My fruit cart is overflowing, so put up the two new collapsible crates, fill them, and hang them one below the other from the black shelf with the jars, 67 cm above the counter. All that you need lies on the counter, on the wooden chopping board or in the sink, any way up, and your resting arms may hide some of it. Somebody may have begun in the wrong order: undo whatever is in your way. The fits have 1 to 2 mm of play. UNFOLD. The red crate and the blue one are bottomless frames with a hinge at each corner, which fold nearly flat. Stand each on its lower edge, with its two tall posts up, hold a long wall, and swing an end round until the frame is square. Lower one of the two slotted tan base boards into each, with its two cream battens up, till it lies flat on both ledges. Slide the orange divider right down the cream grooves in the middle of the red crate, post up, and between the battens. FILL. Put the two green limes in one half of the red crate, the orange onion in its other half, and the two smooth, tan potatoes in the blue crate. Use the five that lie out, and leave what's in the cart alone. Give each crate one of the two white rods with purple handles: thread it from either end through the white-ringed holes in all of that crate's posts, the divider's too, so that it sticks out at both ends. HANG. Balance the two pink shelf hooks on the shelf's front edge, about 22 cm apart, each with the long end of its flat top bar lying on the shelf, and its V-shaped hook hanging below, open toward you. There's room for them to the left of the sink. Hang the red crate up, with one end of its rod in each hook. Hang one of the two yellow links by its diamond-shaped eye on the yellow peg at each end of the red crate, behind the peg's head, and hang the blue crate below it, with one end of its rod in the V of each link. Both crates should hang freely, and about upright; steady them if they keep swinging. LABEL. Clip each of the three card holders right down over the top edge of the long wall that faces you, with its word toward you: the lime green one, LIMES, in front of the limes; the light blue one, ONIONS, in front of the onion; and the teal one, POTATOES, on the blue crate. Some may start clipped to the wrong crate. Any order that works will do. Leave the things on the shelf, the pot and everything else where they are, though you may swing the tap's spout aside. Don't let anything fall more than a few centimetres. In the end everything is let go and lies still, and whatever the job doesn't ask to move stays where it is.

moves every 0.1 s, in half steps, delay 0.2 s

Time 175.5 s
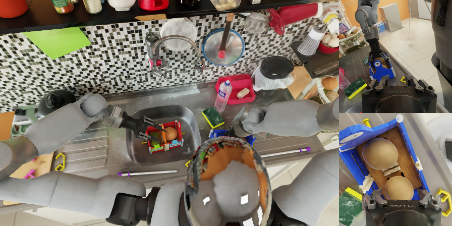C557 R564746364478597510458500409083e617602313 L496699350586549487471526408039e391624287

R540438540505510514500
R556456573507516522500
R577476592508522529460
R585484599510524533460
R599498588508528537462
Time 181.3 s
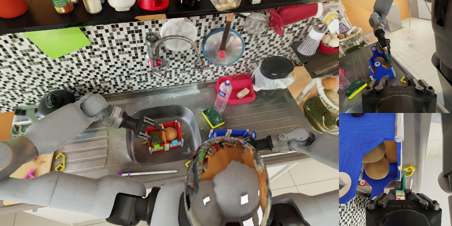C557 R564732348413550504497502400019e657634283 L496699350586549487471526408039e391624287

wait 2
R498510500
R496520502
R498528500
R500532500e512538501
R500534500e516544497
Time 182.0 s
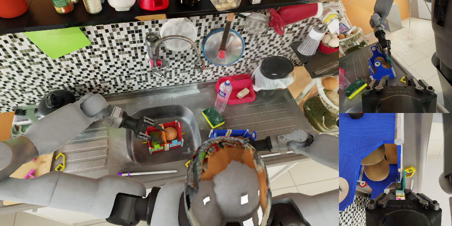C557 R564734348413549504496502400019e657635284 L496699350586549487471526408039e391624287

R500530502
R500524502
R500520502
R500510502e506518496
R502506500e507518490
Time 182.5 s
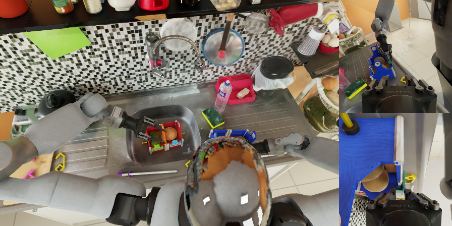C557 R564741348413549504496502400019e659641286 L496699350586549487471526408039e391624287

R504506500
R504506500
R504506500
R504506500
R504506500
R504506500
R504506500
R504506500
R504506500
R504506500
R504506500
R504506500500500498517 L464506498498492508500
R504506500500500498517 L428510498495484518500
